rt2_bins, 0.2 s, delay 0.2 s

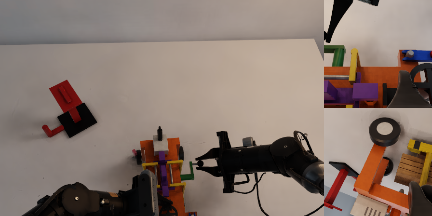R 295 -85 104, 22 69 -68, -94 -4 -35, 16. L 159 10 166, 4 -77 -63, -100 -6 0, 39. Camera 15 26 813, 54 -2 -84, -3 -100 0

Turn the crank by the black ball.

0 123 128 131 128 127 128 255 128 128 128 128 128 128 255
